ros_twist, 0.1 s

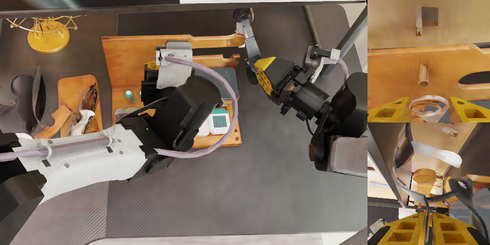R 389 -206 163, 69 72 -4, 8 -14 -99, 4. L 395 -27 152, 95 5 -30, 3 -100 -5, 34. Camera -2 -6 738, 43 -8 -90, -3 -100 7

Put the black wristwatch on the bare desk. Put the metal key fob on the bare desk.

right_twist: {linear: {x: -0.013, y: -0.089, z: 0.009}, angular: {x: -0.15, y: -0.07, z: -0.39}}
right_gripper: {position: 0.000}
left_twist: {linear: {x: -0.097, y: 0.004, z: -0.016}, angular: {x: -0.10, y: 0.63, z: 0.02}}
left_gripper: {position: 0.022}
